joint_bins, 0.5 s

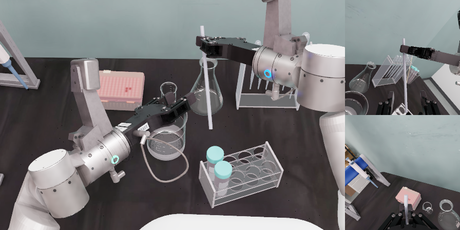R joints 43 9 -19 -90 55 63 -6, 612 6 306, 63 69 -36, 55 -72 -42, 6. L joints -8 23 14 -118 -70 39 10, 507 45 269, 73 -67 -12, -49 -64 59, 51. Camera -50 41 951, 61 2 -80, 3 -100 0

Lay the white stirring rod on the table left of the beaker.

128 128 128 128 128 128 128 0 104 115 146 156 140 122 126 173
